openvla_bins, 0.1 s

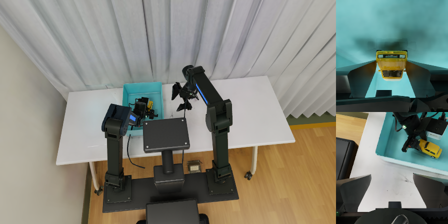R 38 -39 1035, -48 58 66, -31 -82 49, 75. L -134 -4 1245, 17 -21 96, -98 -16 14, 44. Camera 1115, -1 -49 -87

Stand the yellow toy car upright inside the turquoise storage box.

128 128 128 128 128 128 227 128 129 130 127 128 128 0
